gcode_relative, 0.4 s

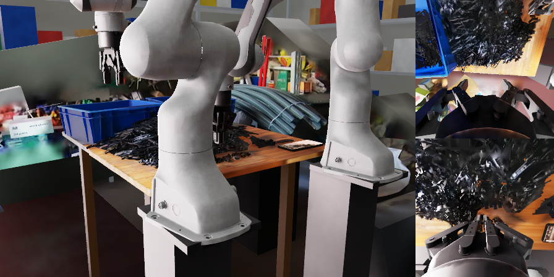R 322 -51 65, 0 1 -100, 3 -100 -1, 9. L 516 225 243, 0 0 -100, -100 -6 0, 85. Camera -635 662 337, 80 -56 -23, -57 -82 0

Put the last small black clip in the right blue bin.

T1 G91 G1 X39.8 Y-16.6 Z32.1 A0.0 B0.0 C0.0 S0.0
